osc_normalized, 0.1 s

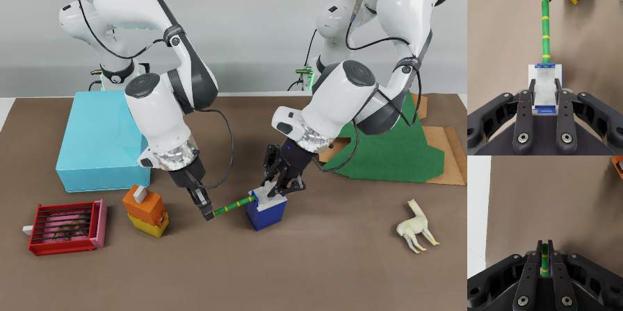R 681 -63 148, 32 30 -90, -83 -35 -42, 11. L 624 87 164, 16 -40 -90, -93 -37 0, 31. Camera 1052 -30 889, -59 4 -81, 4 100 2

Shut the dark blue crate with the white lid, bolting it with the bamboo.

[-0.014, 0.033, 0.001, 0.000, 0.000, 0.000, 1.00, 0.000, 0.000, 0.000, 0.000, 0.000, 0.000, 0.99]
